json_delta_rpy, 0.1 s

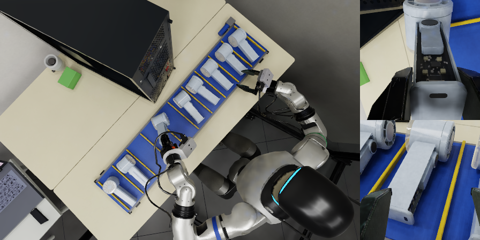R 293 -249 90, 88 35 -31, 37 -93 -2, 56. L 347 134 163, 62 -25 -74, -72 20 -67, 29. Camera 329 79 867, 4 -4 -100, -73 -69 0

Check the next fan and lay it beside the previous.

{"left": {"position": {"x": -5.6, "y": -7.1, "z": -9.9}, "rotation": {"roll": -0.7, "pitch": -6.8, "yaw": 1.0}, "grip": 0.20}}
